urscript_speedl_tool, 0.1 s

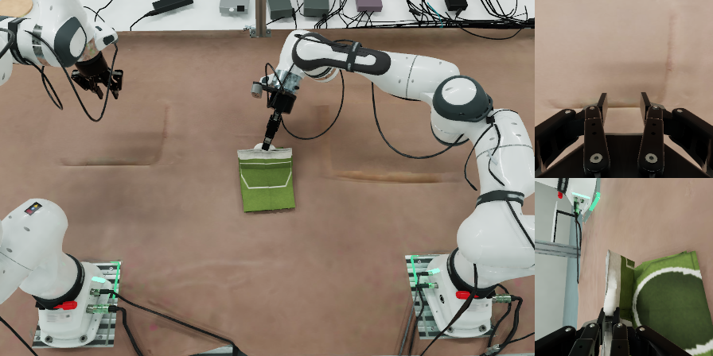R 6 1019 624, -33 49 -81, 1 86 52, 12. L -456 914 734, 0 100 -1, 100 0 0, 42. Camera 1125, 1 89 45, 100 -1 0

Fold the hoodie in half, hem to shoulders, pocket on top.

speedl(in_tool([-0.003, 0.000, -0.009, 0.00, 0.00, 0.00]), a=5) # right
rq_move(131) # right
speedl(in_tool([0.000, 0.000, 0.000, 0.00, 0.00, 0.00]), a=5) # left
rq_move(133) # left
